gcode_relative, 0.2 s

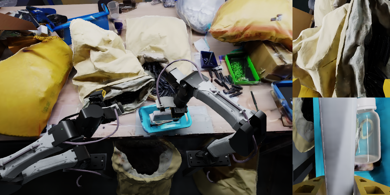R 184 -131 178, -7 24 -97, 99 12 -4, 24. L 207 158 258, 86 -28 -42, -50 -34 -80, 84. Camera -163 -10 926, 50 0 -87, -3 -100 -2

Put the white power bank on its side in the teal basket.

T1 G91 G1 X0.8 Y-1.5 Z-0.5 A-0.5 B-0.3 C0.0 S0.0
T2 G91 G1 X0.5 Y4.3 Z1.0 A-1.2 B0.9 C0.7 S83.8
